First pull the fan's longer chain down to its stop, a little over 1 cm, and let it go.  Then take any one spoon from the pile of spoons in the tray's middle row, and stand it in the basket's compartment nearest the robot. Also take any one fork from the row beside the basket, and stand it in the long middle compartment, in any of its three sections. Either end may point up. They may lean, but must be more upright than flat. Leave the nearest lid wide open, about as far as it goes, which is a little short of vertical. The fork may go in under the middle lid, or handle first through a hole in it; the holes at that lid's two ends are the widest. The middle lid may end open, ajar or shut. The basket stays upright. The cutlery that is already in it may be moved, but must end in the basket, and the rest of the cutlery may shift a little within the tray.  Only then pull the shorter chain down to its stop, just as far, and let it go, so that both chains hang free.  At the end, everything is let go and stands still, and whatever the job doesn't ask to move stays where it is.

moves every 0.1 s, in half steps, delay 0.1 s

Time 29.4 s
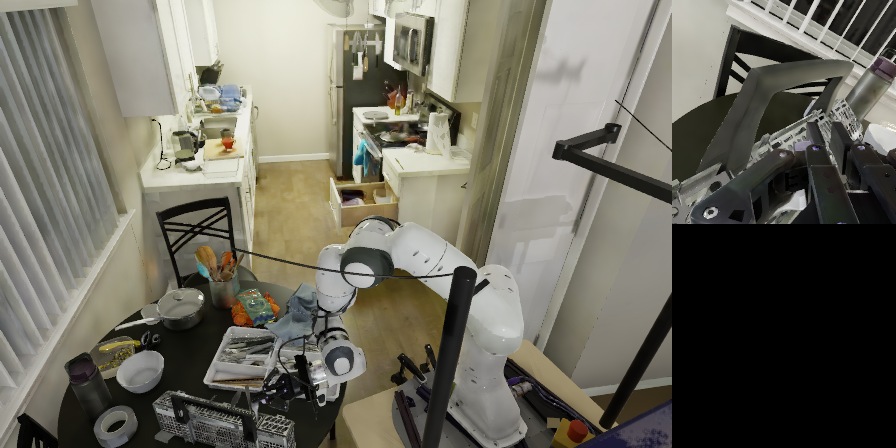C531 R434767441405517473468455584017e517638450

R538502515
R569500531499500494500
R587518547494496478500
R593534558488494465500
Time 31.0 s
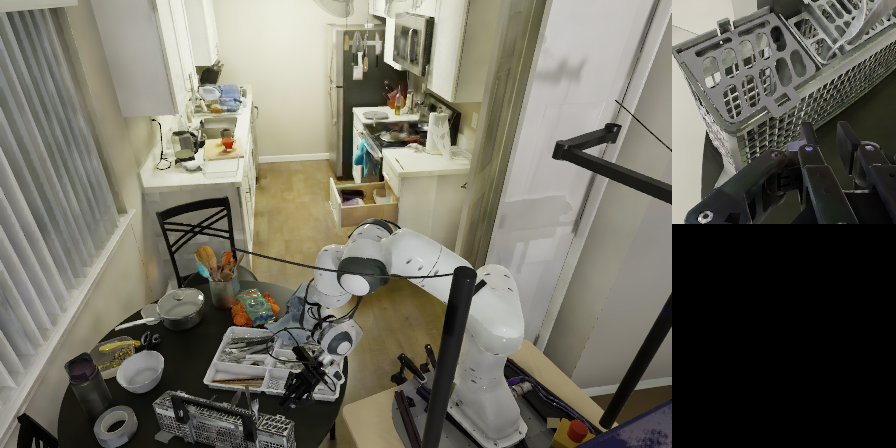C531 R454794451432556453442499581021e516644452

R499524508499504494500
R500522508499504494500
R501520504
R502516500
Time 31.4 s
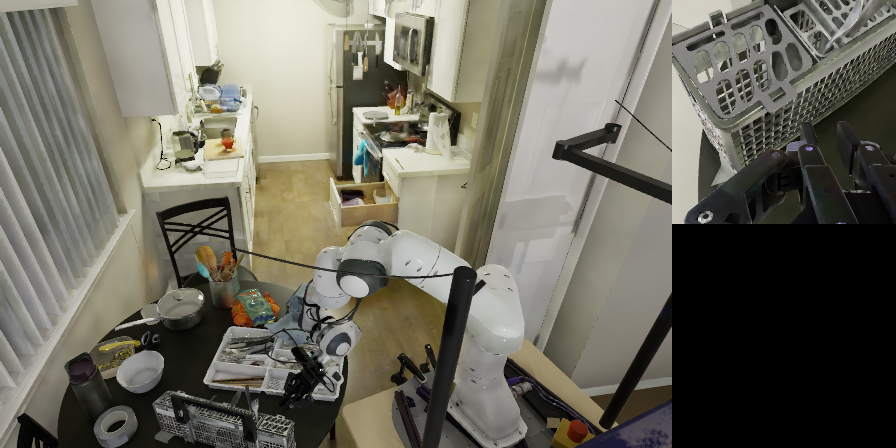C531 R454796452433557453443500582021e516645452

R500510498
R500504500
hold
hold
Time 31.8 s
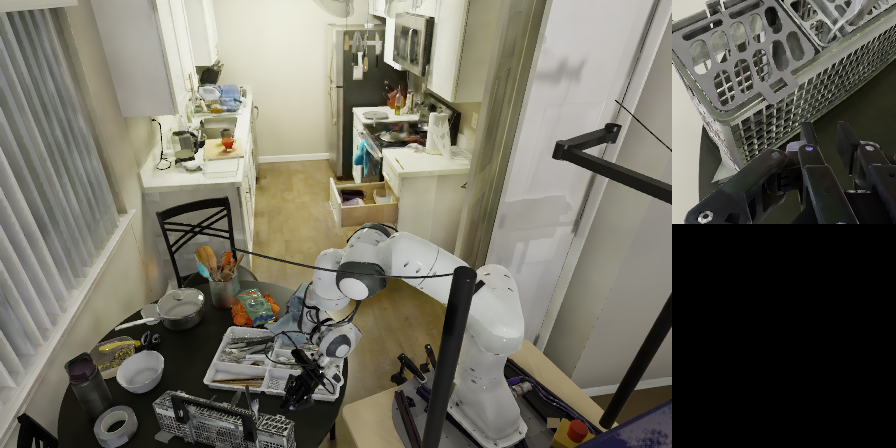C531 R454798452433558453443501582021e515647452

R500496502
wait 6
R494498491
R487498481
R479500472
R476502467
R480502476
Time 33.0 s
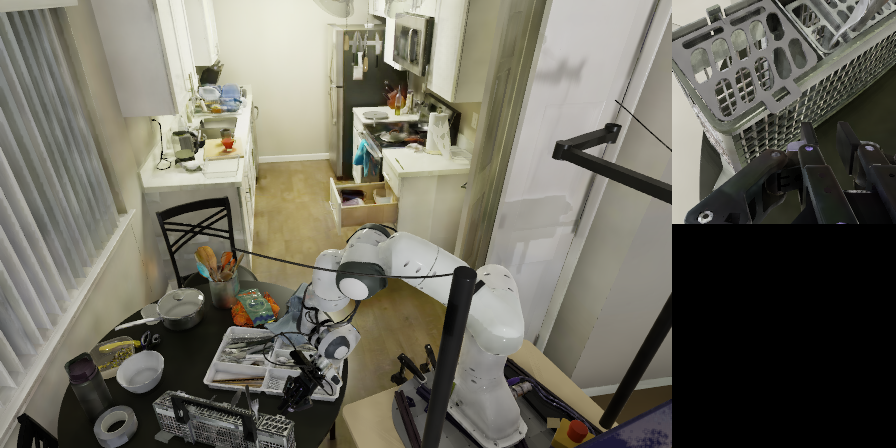C531 R452798450433557453444501583021e515647451

R489502484
R495492493
R497482495
R499468496
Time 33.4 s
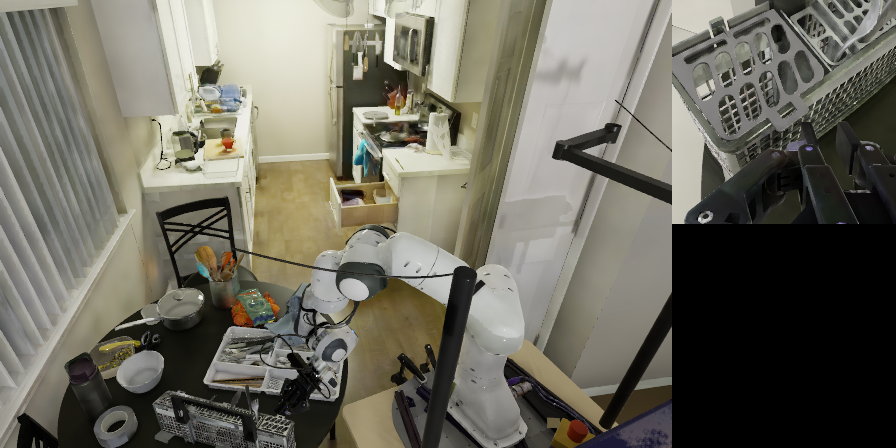C531 R451797448433557453444501583021e515646451

R499458496
R501440492
R507428487
R510418481
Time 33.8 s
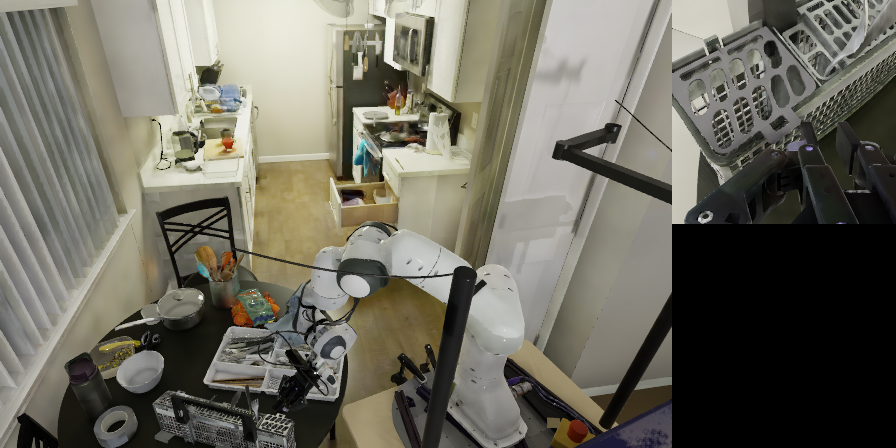C531 R449793449432557454444500583021e516643450

R511414476
R510416467
R510418459
R508426447
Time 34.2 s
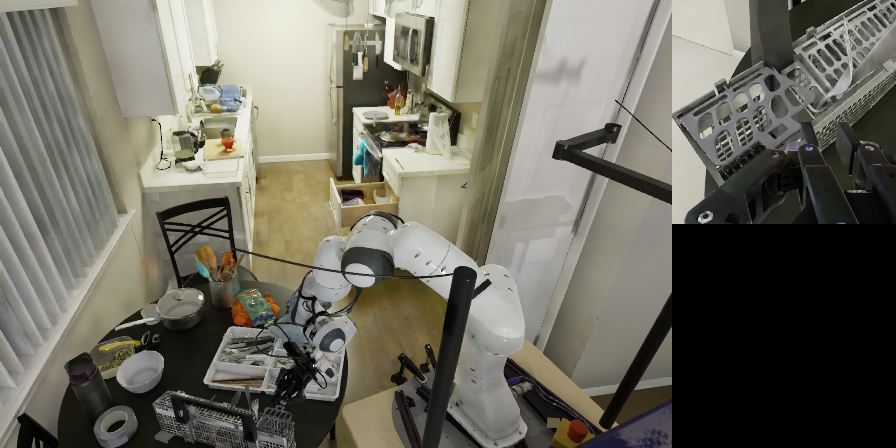C531 R448783448431557455445500583021e518634448

R505432440
R504442436
R502450435
R502462443
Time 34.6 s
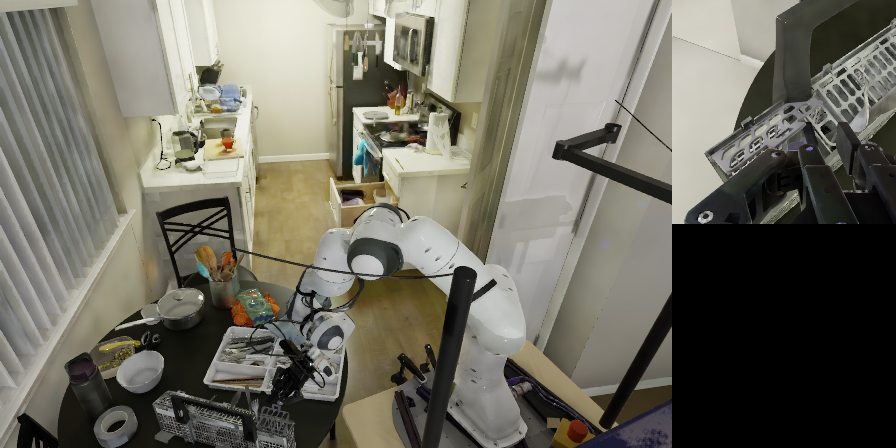C531 R446775440432557454443500582021e521627444

R503472454
R506480469
R505486483
R508488491
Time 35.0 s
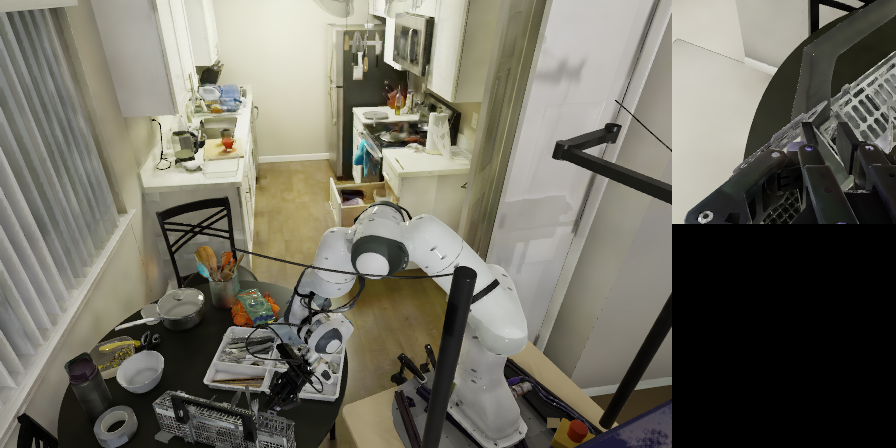C531 R446772434433557453443500582021e522624441

R507488493
R507488493
R505488493
R505488493
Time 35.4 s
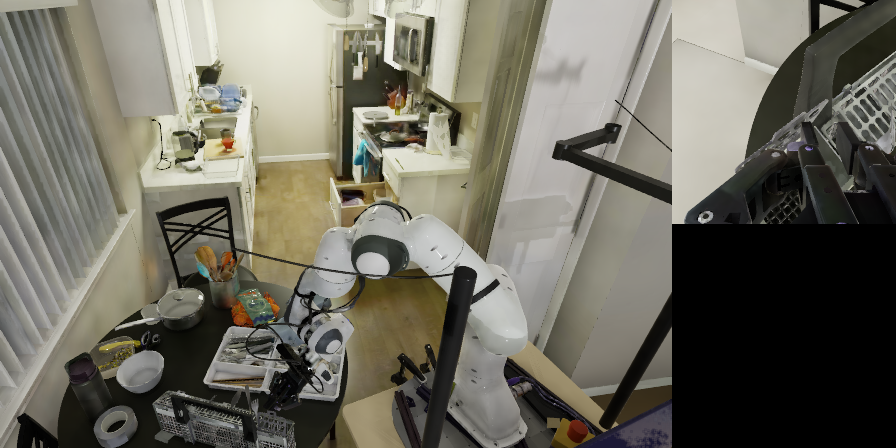C531 R446772434433558453443501582021e522623441

R503492494
R502494498
hold
hold
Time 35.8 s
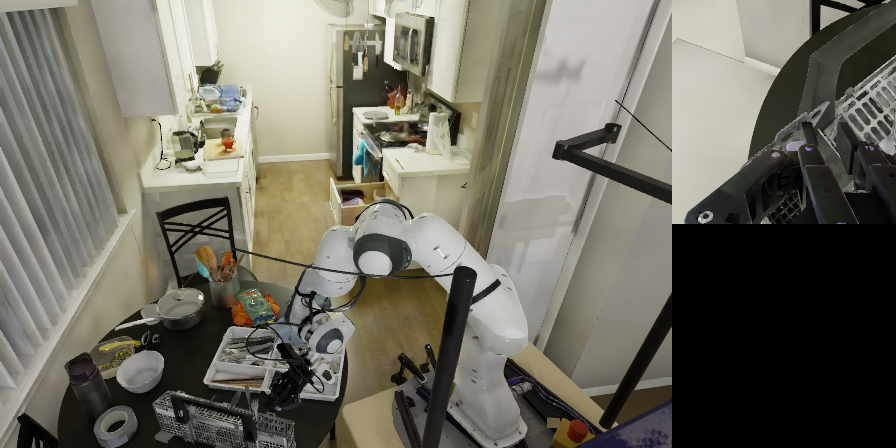C531 R447770433433558454443500582021e523622440

hold
hold
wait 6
R526506537
R553508575
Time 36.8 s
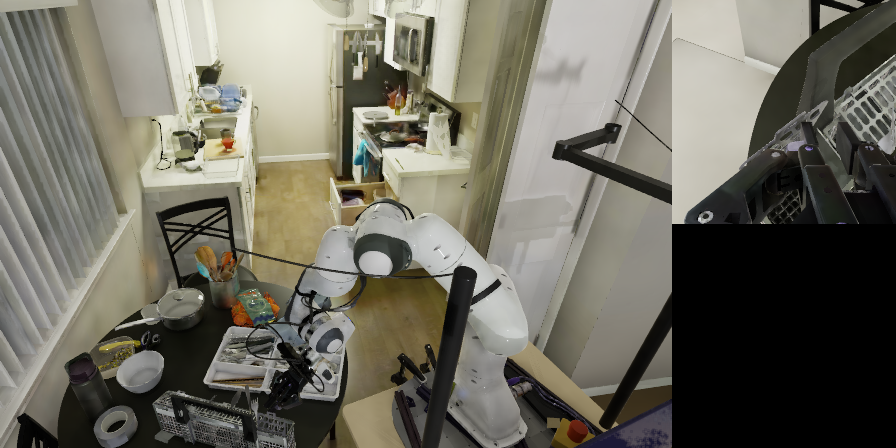C531 R447770434433558454444500583021e523622440

R568516613502502490500
R573520634504506480500
R555526641509514463500
R538532642514520448500
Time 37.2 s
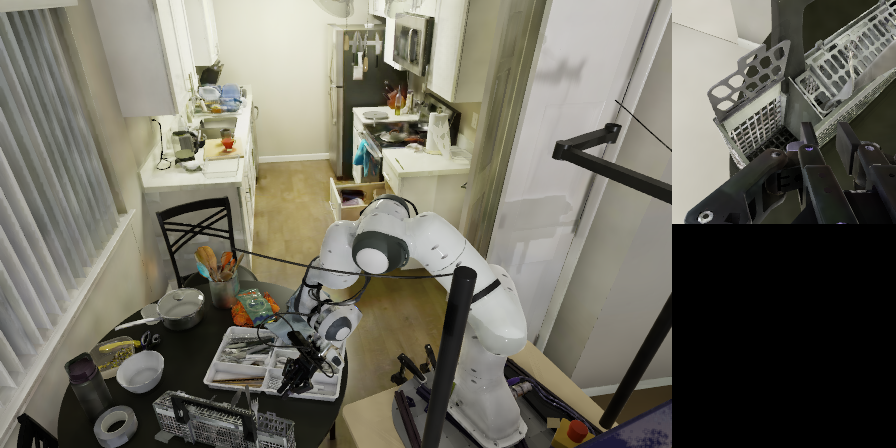C531 R458774454437566459447503585021e524621444

R519534628519522441500
R501534614522522439500
R493534600521520441500
R492540594521520445500
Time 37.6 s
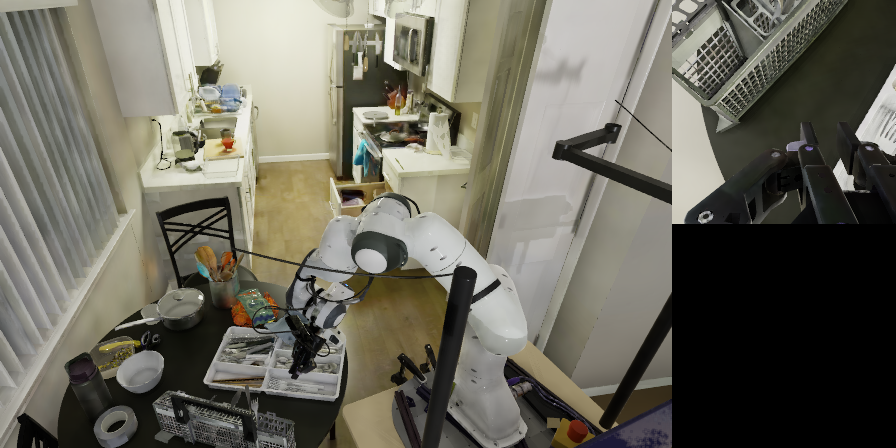C531 R461776471454583470458509590021e523622444

R495550593520518447500
R500556596520518449500
R503560600520518449500
R503560604520518447500
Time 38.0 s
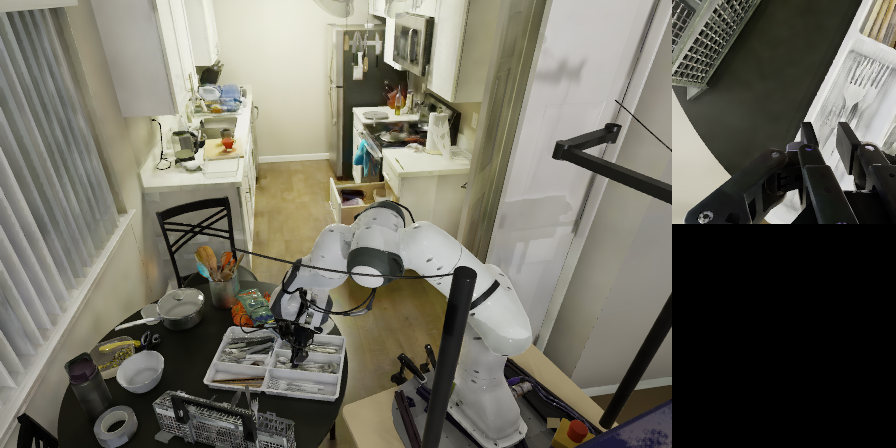C531 R462779483476595482471511595021e520627438

R502562608519520443500
R503564615520520439500
R504572621520520435500
R505582627521520431500
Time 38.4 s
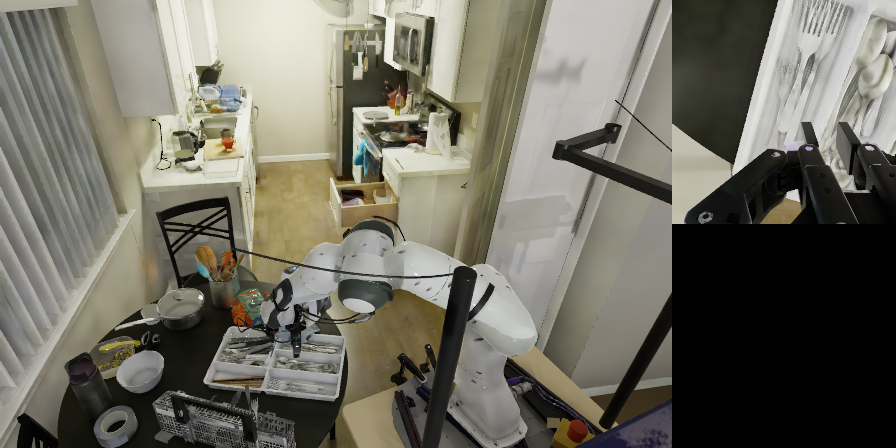C531 R462783499502600492486508599021e514640434

R506602609517516440500
R507622591516512450500
R507640558508504467500
R509648536502500478500
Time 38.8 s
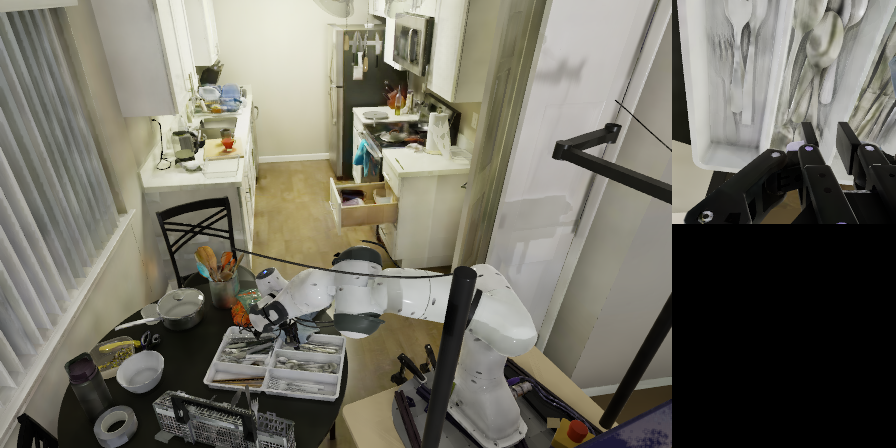C531 R462791513527596501498500600021e511661438

R509614518496498487500e525612572
R508574510496496491500e522570557
R504542503493496495500
R500520500492498499500
